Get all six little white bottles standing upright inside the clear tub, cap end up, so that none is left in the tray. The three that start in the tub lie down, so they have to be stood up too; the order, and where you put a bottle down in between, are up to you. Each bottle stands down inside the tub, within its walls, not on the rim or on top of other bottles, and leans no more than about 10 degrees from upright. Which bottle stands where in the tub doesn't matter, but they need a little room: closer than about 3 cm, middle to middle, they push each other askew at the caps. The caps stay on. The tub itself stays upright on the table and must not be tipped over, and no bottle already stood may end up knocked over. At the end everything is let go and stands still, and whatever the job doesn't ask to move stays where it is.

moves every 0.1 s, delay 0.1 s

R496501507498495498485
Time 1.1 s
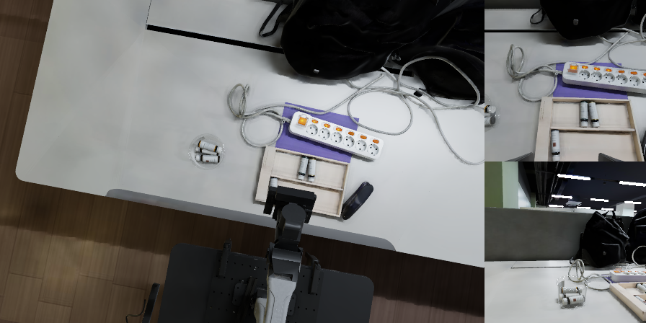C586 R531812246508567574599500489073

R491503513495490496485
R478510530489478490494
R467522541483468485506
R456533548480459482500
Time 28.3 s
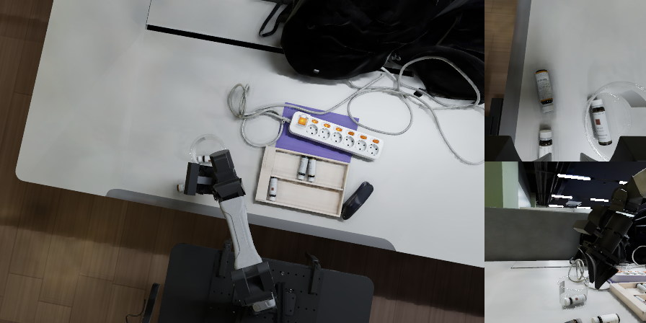C586 R475848262449586507507496600032

R499497545498498486500
R499497541499497486500
R499497532500496486500
R499500527501496487500
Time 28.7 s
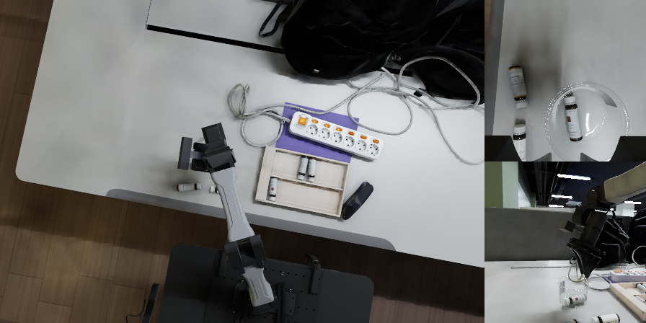C586 R476849274461592499506503600032

R499502518501496489500
R500503512501497491500
R499501507502497494500
R498499505503498496500
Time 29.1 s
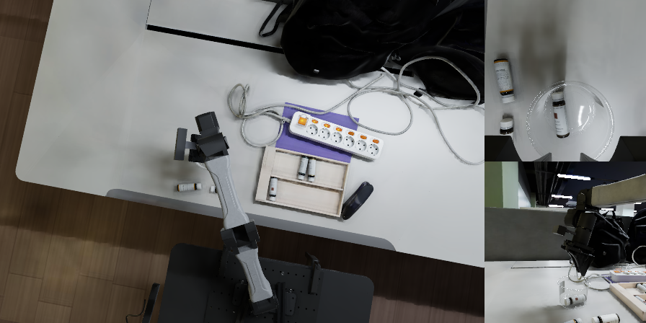C586 R476850278469595496504505600032

R497497503503498497500
R496497501502498498500
R495497501502498498500
R495497501
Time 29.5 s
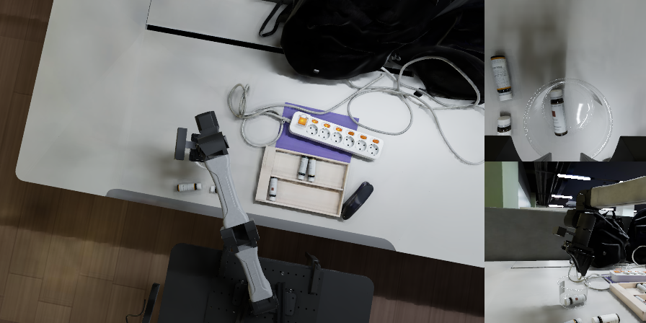C586 R477850279470595497503504600032

R496497501
R498499500
hold
hold
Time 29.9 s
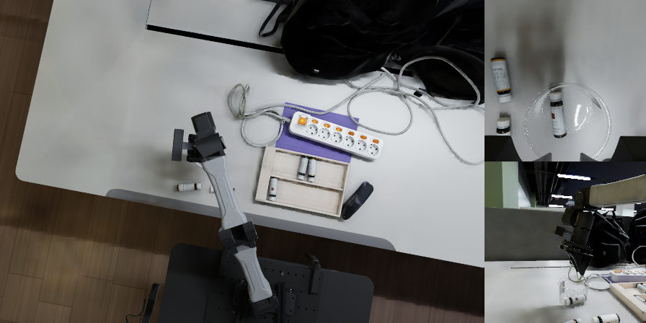C586 R475850279471596498502503600032

hold
hold
R496505501499498502500
R492509502499495505500
R485521502497492508500
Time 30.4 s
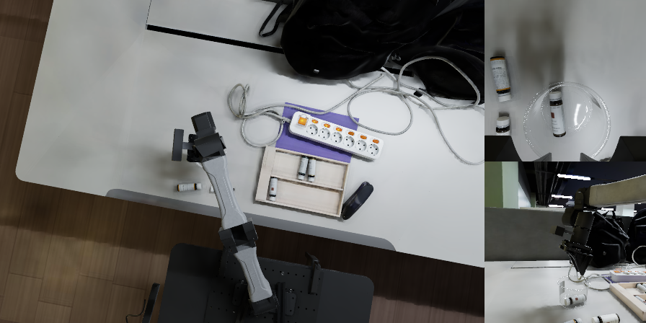C586 R475850279471596498500503600032

R479531500495489512500
R479541498492491511500
R482544494490493510500
R486540492490496508500
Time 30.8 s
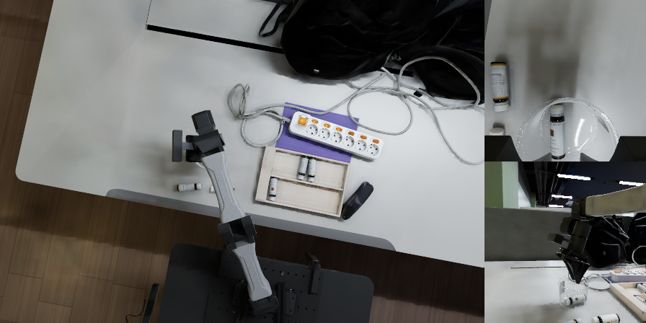C586 R471859279465593490492508599032

R488532493492498507500
R490521495495499506500
R492516497496500505500
R494513496496500504500
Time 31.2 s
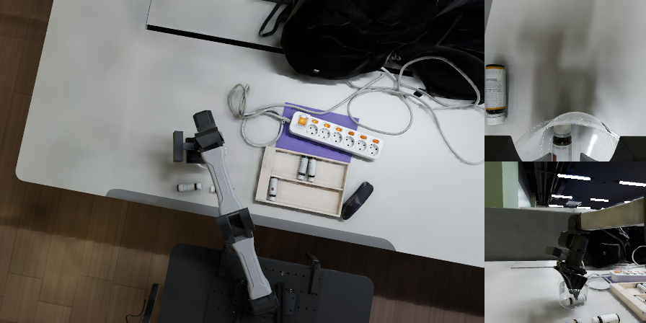C586 R469869277461590482489515598032

R496514496496500503500
R496508497497500503500
R496503499
R496501501
